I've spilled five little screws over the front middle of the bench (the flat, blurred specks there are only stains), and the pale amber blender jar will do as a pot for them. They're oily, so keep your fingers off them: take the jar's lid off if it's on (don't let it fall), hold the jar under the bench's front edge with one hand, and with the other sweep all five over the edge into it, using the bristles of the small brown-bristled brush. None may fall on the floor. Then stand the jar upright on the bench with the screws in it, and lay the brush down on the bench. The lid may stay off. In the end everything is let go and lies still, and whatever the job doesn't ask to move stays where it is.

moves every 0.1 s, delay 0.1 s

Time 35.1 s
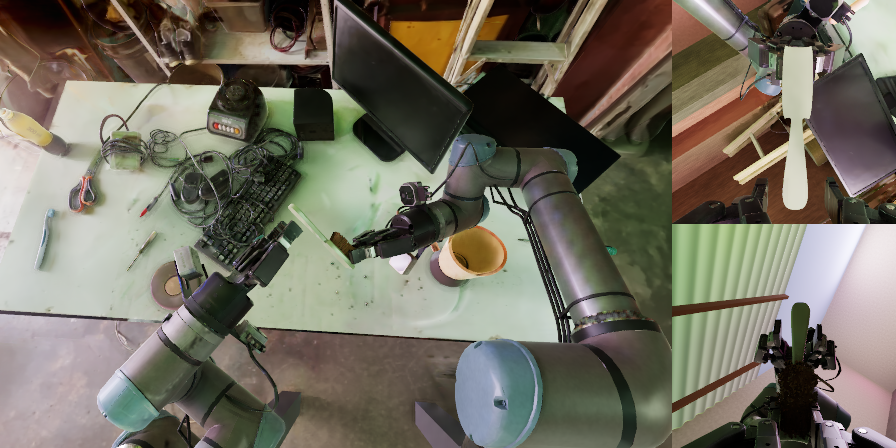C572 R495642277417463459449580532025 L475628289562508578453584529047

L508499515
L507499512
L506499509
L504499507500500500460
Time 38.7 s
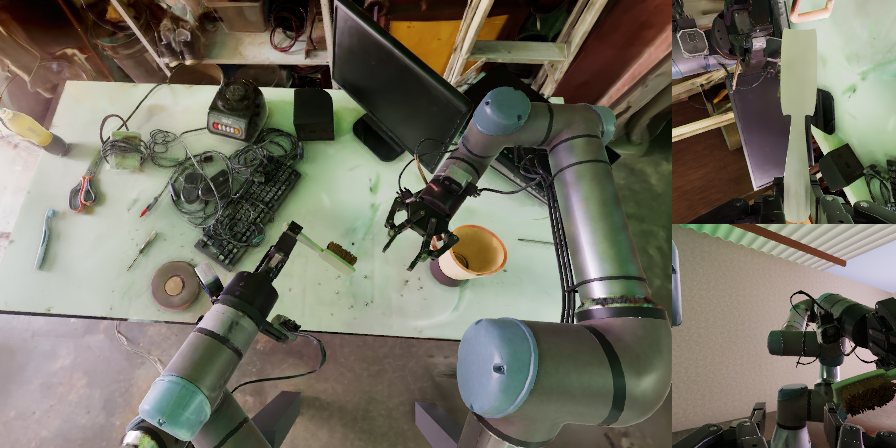C572 R519655277440501420420494560050 L473646291534542584455586475022

R522512500530488511500 L501524505485488498490
R522512500530487511500 L501525505485489499490
R522512500529485510500 L501525504484489499490
R522512500529484510500 L500525504484489499490
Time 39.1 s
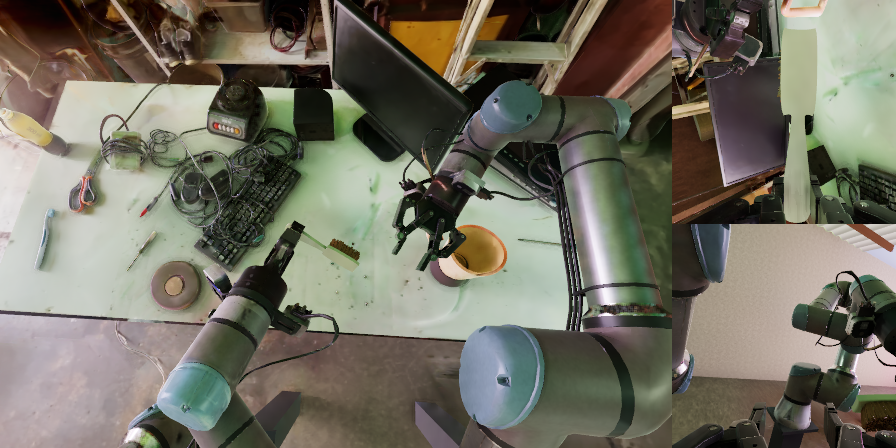C572 R524658277447517417416473547050 L473652293527552581459582461022

R522512499529483509500 L500525504484488499490
R522513500529483509500 L500525505484488499490
R522513500529483509500 L499525505485488499490
R522513500529483509500 L500524505485488499490
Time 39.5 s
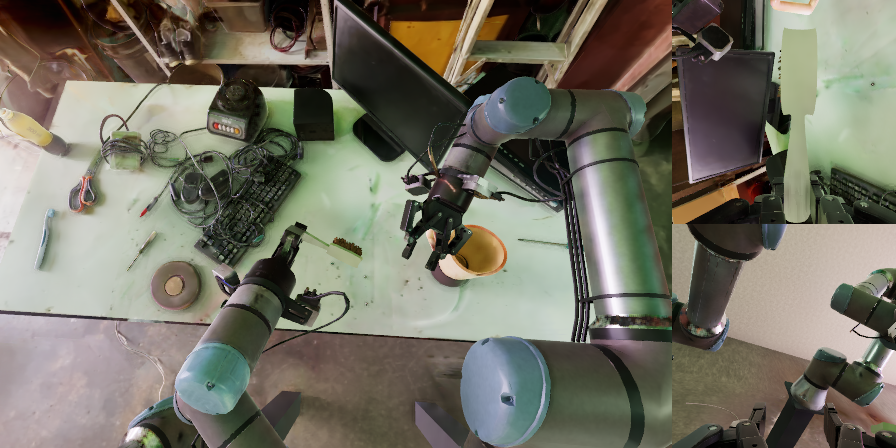C572 R530661276457533416414457527050 L473658294520562576464576446022

R522513500529482509500 L500524505485488499490
R521513500529482508500 L500524505485488499490
R521513500529482508500 L500525505484488499490
R521513500528482508500 L500525504484488499490
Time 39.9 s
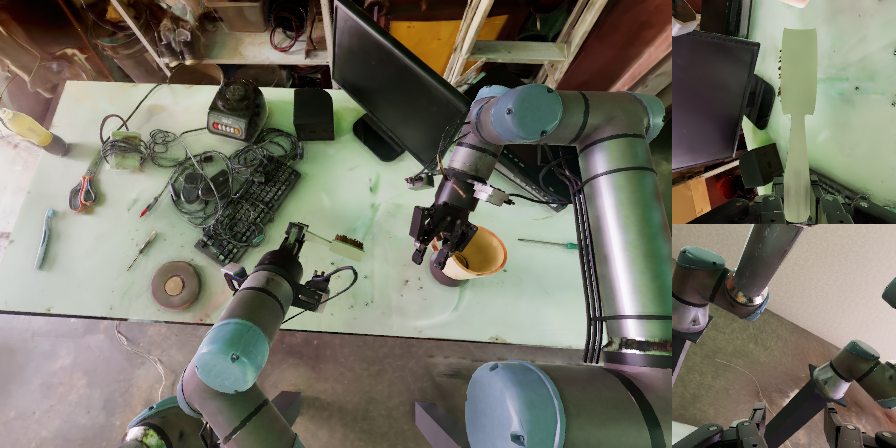C572 R535664276466551421415447503050 L473664295513571569471569434022

R521512500528482508500 L500525504484488499490
R521512500527482507500 L500525504484488499490
R522512500527482506500 L500525504485488499490
R522512500525482504500 L500525504485488499490
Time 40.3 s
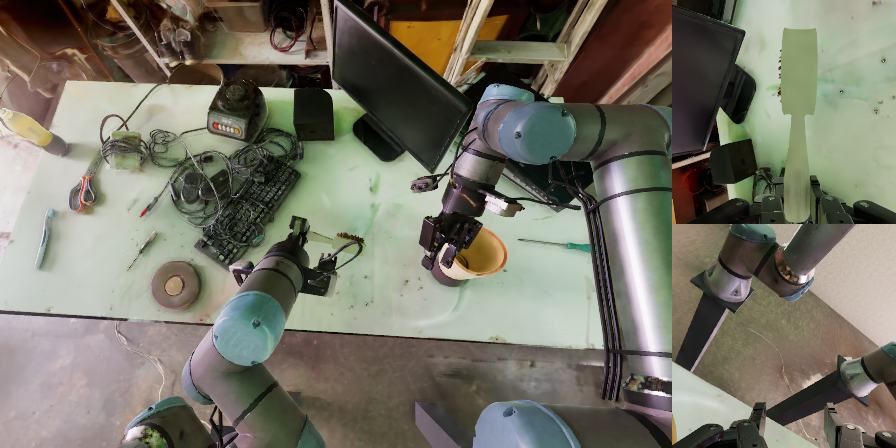C572 R540667276474566430420444478050 L474670296507580560478560423022

R522512500525481503500 L500525504485488499490
R522512500523481501500 L500524504485488499490
R522512500522481500500 L500524504484488499490
R521512500521481498500 L500524504484488498490
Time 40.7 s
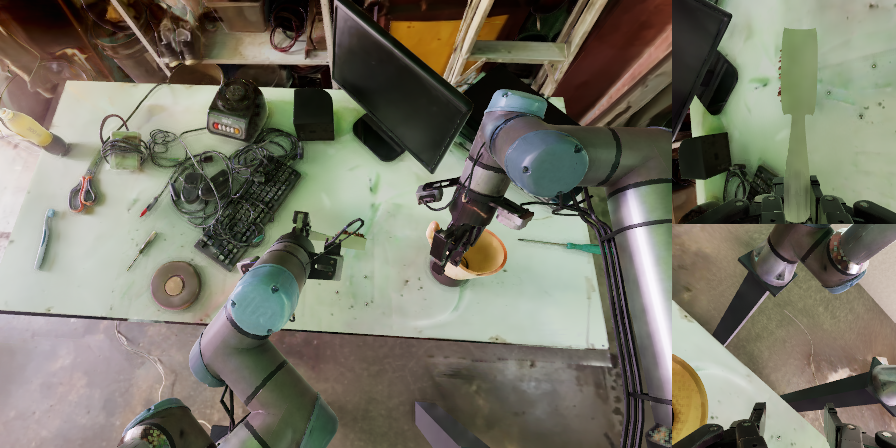C572 R545670276482579441426450455050 L474675297503587550487550414022

R520512500521481497500 L500524504484488498490
R520511501521481496500 L500524504484488499490
R520511501520481495500 L500524504485488499490
R520511501520481495500 L500524504485488499490
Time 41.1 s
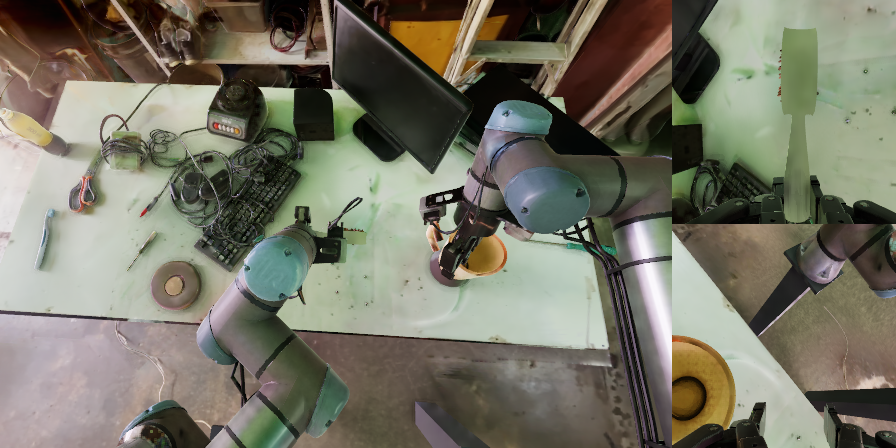C572 R550673276493588454434461436050 L474681299500592538496538408022

R520511501519481495500 L500524504485488499490
R516508500515485496500 L500519503488490499490
R515508500514486497500 L500518503489491499490
R513507500513487497500 L500516503489492499490
